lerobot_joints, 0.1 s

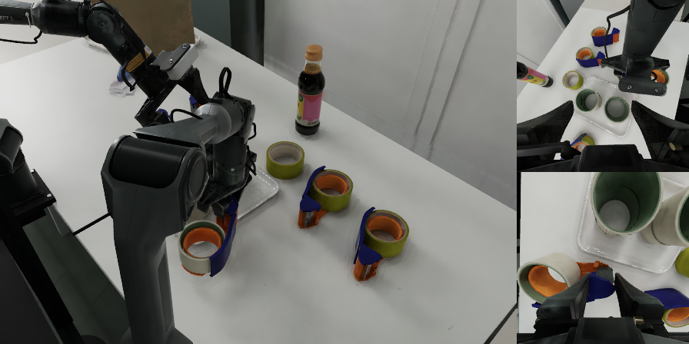R joints 33 103 -73 7 64 -77, 275 -95 101, -4 8 -100, 96 29 -2, 40. L joints -35 84 -70 -18 45 39, 293 29 230, 36 -49 -80, -90 -41 -15, 99. Camera -74 -582 749, 48 54 -69, 75 -66 0
{"right_j1.pos": 33.5, "right_j2.pos": 103.1, "right_j3.pos": -72.6, "right_j4.pos": 6.8, "right_j5.pos": 64.1, "right_j6.pos": -77.3, "right_grip.pos": 40, "left_j1.pos": -35.3, "left_j2.pos": 83.7, "left_j3.pos": -69.9, "left_j4.pos": -18.0, "left_j5.pos": 45.4, "left_j6.pos": 38.6, "left_grip.pos": 100}

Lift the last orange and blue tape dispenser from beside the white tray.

{"right_j1.pos": 21.4, "right_j2.pos": 101.1, "right_j3.pos": -73.6, "right_j4.pos": 23.7, "right_j5.pos": 63.0, "right_j6.pos": -69.2, "right_grip.pos": 0, "left_j1.pos": -35.3, "left_j2.pos": 83.7, "left_j3.pos": -69.9, "left_j4.pos": -18.0, "left_j5.pos": 45.4, "left_j6.pos": 38.6, "left_grip.pos": 100}
